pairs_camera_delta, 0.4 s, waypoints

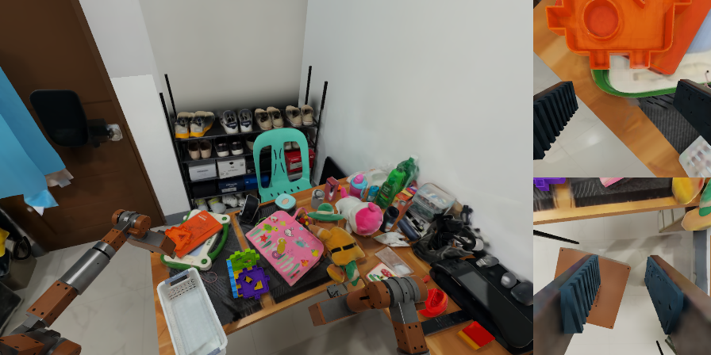R 178 368 702, -9 54 84, 96 -18 22, 35. L -388 278 948, 8 57 82, 96 19 -22, 79. Base. Camera 920, 1 -75 -66

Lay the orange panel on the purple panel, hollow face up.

R: position x=+0 y=+0 z=+0 rotation rx=+0.2 ry=+0.2 rz=+0.0 grip=+1 | L: position x=-3 y=-4 z=+10 grip=+1 | base forward=+0 left=+0 turn_left=+0.0
